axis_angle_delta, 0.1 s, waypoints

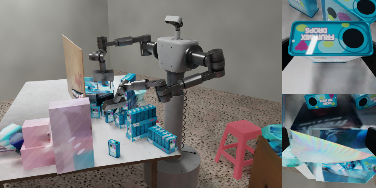R 449 -380 238, -19 -38 -90, 90 -43 -1, 94. L 492 -209 83, -1 -64 -77, -100 2 -1, 79. Camera 1334 1479 922, -53 -78 -34, -83 56 0

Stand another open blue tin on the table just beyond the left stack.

right position: 0.0 0.0 0.0
left position: 0.1 0.0 -0.1; rotation: -0.59 0.60 -0.54 0.3; gripper: 6.4
